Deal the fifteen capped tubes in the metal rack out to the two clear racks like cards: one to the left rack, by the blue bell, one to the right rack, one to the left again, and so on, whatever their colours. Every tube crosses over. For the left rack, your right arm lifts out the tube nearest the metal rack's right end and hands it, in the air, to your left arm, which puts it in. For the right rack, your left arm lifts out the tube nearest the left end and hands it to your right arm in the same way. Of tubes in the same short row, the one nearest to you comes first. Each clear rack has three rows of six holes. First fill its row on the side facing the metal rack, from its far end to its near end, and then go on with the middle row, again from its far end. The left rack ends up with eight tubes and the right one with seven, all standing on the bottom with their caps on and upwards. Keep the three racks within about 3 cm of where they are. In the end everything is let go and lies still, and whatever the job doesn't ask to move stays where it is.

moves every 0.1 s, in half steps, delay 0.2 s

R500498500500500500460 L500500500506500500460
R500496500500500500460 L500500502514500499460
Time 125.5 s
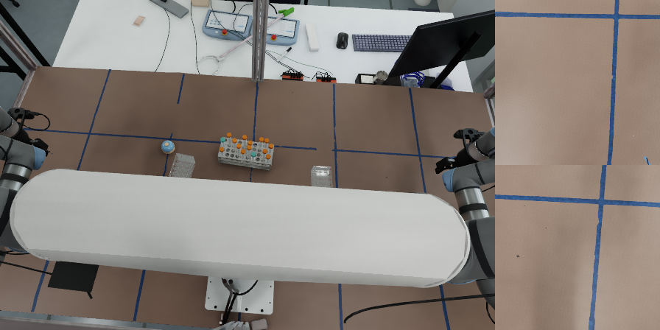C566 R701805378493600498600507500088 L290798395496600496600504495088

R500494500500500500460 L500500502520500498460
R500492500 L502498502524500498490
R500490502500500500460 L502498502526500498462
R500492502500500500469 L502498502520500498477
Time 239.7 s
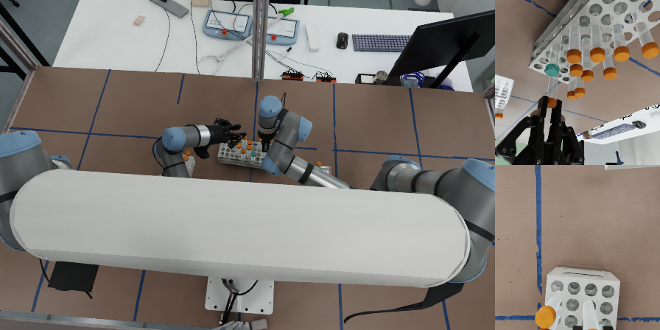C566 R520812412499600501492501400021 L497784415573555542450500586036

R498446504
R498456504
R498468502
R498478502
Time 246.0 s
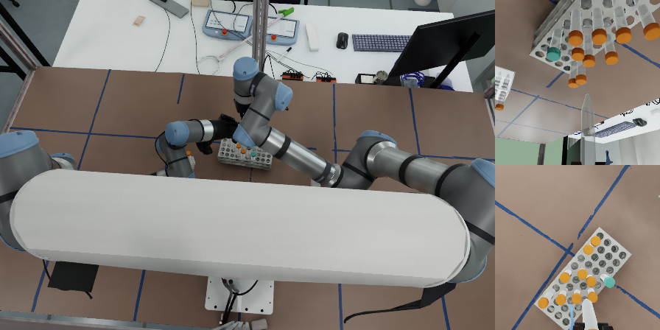C566 R499774416500600499551500414022 L500779416572555541450501586015

R502478504
R500484502
R498490500
R498494500
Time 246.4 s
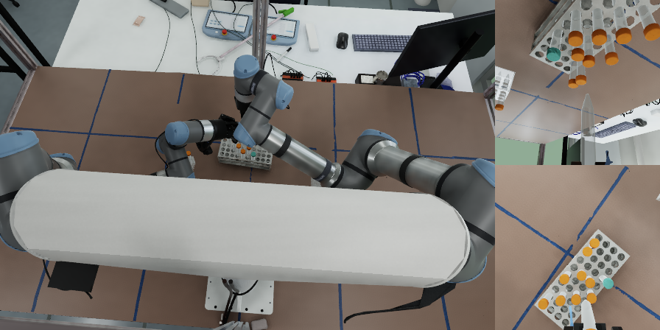C566 R500772417500600499551499414036 L500779416572555541450501586015

R498496500
R498500500
hold
hold
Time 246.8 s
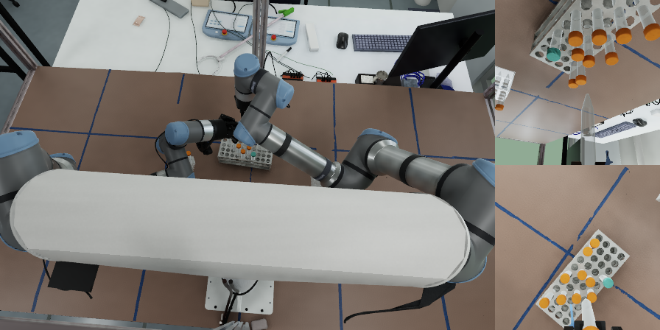C566 R500770417500600499551500414036 L500779416572555541450501586015

hold
L488512497500498500490
L451546486498490500490
L397590468498480500490
L335628444498468500490
L276650425498458500490
L310620434498464500490
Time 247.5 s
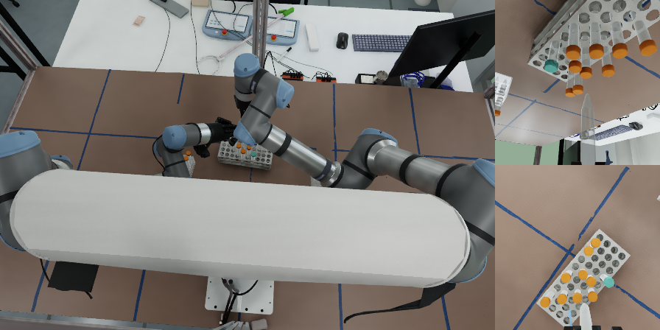C566 R500770417500600500551500414036 L493786414570556545445502584015

L280610425500462500490
L261590420502460500490
L309564436502470500490
L299548437504470500490
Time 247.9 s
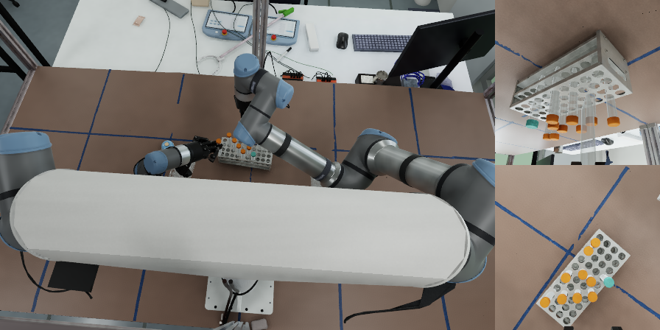C566 R500771417500600500551500414036 L467802405562556555432502574015

L315528444504472500490
L344516454504478500490
L389508468504484500490
L432502481502490500490
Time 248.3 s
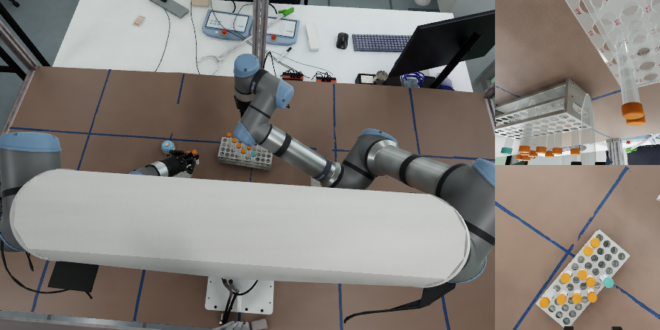C566 R500771417500600499551500414036 L443808398554555563424501564015

L465500491
L484498495
L492498497
L496498498
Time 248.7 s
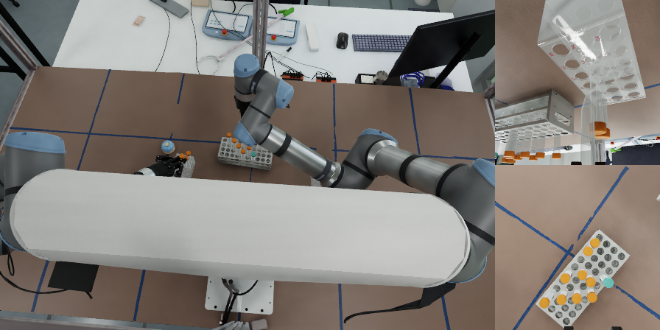C566 R500771417500600499551500414036 L435808395551555566421500561015

hold
hold
hold
hold
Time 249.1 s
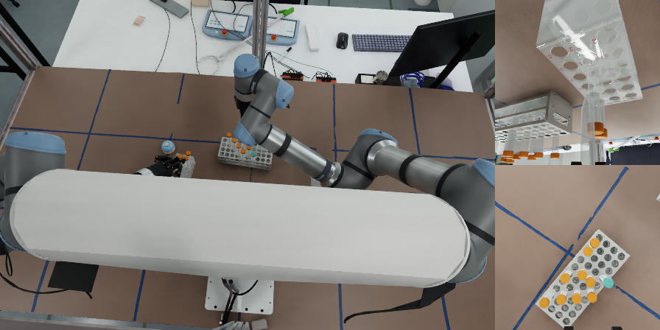C566 R500771417500600499551500414036 L434808395551555566421500561015

R502508498500514500500 L502512504498500498490
R504516496500526500500 L501524508
R507524491500540500500 L501534508
R507530489500548500500 L501542508
R509534489500552500500 L500544506
R509534489500554500500 L500544504
R505526492500542500500 L502534502
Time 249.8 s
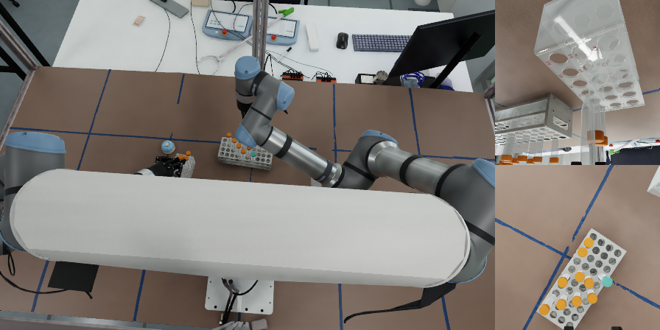C566 R501774416500600499535499406036 L434812396552555566421501561015

R505524492500542500500 L502532500
R506524494500544500500 L502530500
R504518494500534500500 L502524500
R504518494500538500500 L502524500
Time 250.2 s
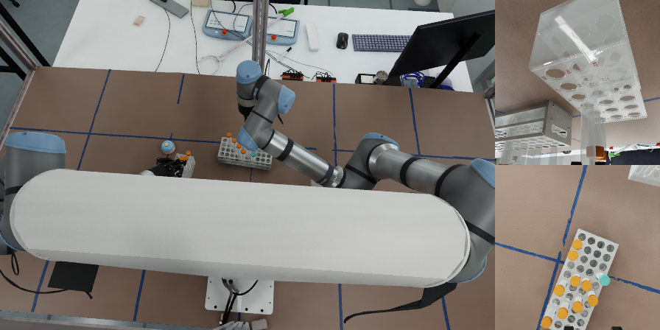C566 R502777415500600499517499401036 L434816396552555566421502561015

R504518494500542500500 L500524500
R504518494500546502500 L500524500
R504518494500550506500 L500526500
R504518496503548514500 L500524500
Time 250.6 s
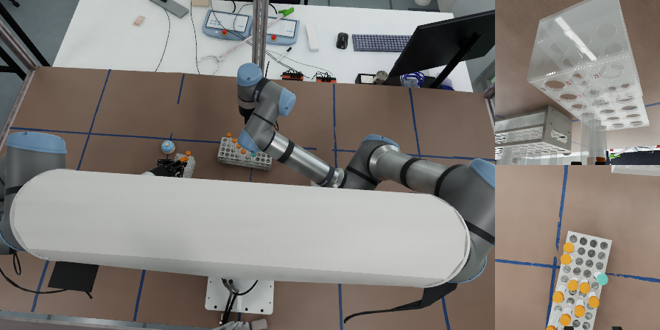C566 R503779415500600499500499400036 L434819396552555566421502561015

R502516496504546524500 L502524502
R500516496506544530500 L502522502
R500512496509542533500 L502520502
R502510498511540535500 L502518500
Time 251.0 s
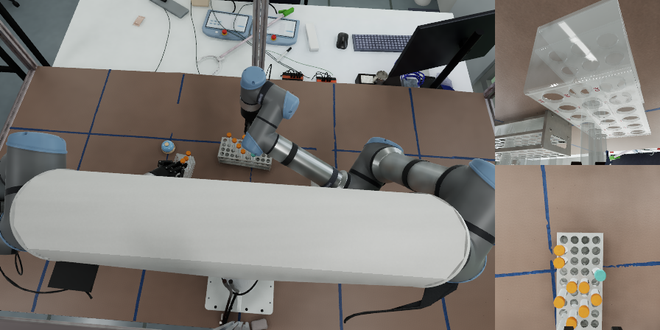C566 R503781414493600501480500402036 L434821396552555566421502561015

R502508500513540537500 L500516500
R502506500515540537500 L500514500
R500506500515540537500 L500514500
R500504498517540537500 L502512500
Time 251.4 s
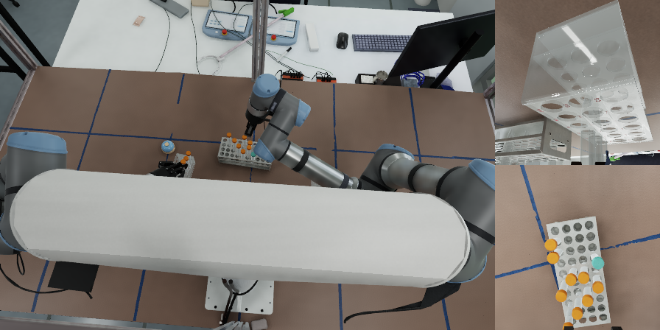C566 R503783414480598508463500407036 L434823396552555566421502561015

R498504498519540535500 L502512500
R498504498521540535500 L502510500
R498504498521540535500 L502510500
R498502498525532536500 L500510502
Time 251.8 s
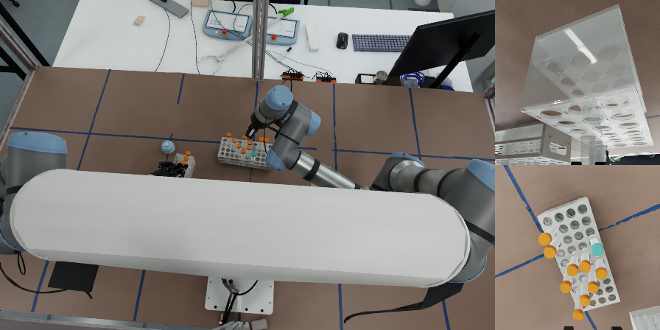C566 R503784414468593520448500414036 L434824396552555566421502561015

R498502498527524540500 L500510502
R498500498531514542500 L502510502
R498500498533508544500 L502510502498500500490
R500500498533504544500 L502510502
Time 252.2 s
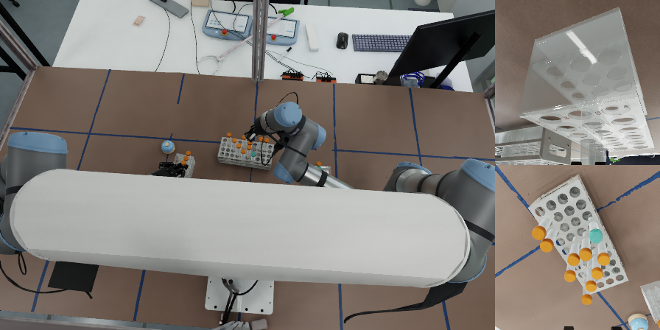C566 R503784414458584534438500422036 L434825396552555566421502561015

R500500498533502544500 L502510502496500502490
R500500498535500543500 L502510502
R500502500535500543500 L502510502496500504490
R502502498527500534500 L502508502
